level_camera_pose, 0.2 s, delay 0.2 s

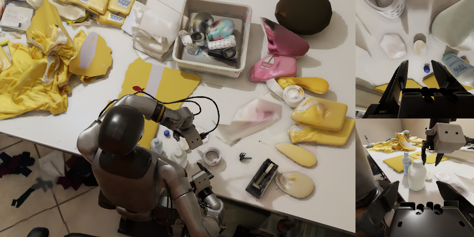R 38 1473 522, -50 26 82, 85 0 52, 80. L 20 1493 665, 0 100 2, -84 1 -54, 46. Camera 1559, 0 90 44, 100 0 0
R510868381450526582585500552080 L505873416500600502416501446046

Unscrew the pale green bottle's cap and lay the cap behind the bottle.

R509868381450526582585500552081 L503860415499600500416499446047
